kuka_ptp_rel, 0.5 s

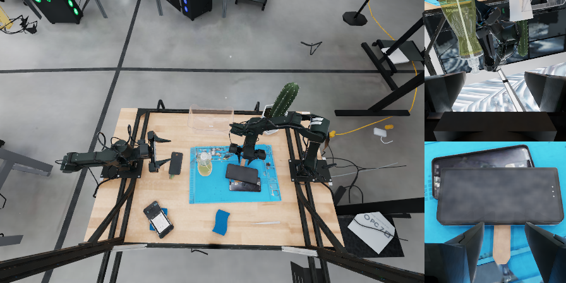R joints -24 111 64 -51 -34 -105, 31 -148 49, -57 12 -81, 20 98 0, 43. L joints 7 0 0 0 -3 9, 35 220 192, 16 -99 0, 97 15 16, 80. Camera -247 24 929, 41 0 -91, 2 -100 1

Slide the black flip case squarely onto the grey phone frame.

R: PTP_REL {A1 3.84, A2 -2.47, A3 -1.86, A4 3.22, A5 9.35, A6 5.04}
R: GRIP(41.9)
